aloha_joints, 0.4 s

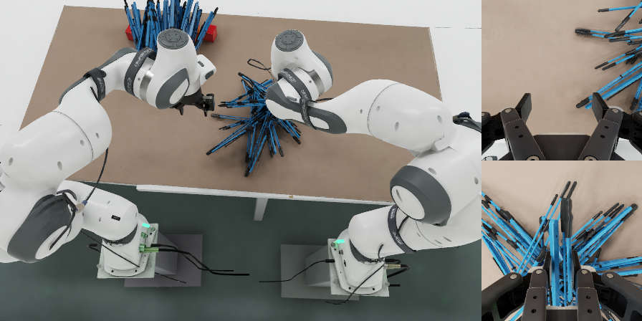R joints 8 -5 28 -129 -8 128 127, 436 -115 133, 15 -11 -98, -99 -9 -14, 24. L joints -20 -27 -18 -143 -8 119 -27, 342 180 172, 2 0 -100, -1 -100 0, 74. Camera -188 -4 1097, 38 2 -93, 7 -100 0
[-0.341, -0.473, -0.309, -2.497, -0.147, 2.074, -0.478, 0.85, 0.132, -0.091, 0.486, -2.253, -0.142, 2.228, 2.221, 0.27]

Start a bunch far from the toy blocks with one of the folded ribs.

[-0.341, -0.473, -0.309, -2.497, -0.147, 2.074, -0.478, 0.84, 0.102, -0.174, 0.339, -2.346, -0.023, 2.320, 1.743, 0.00]
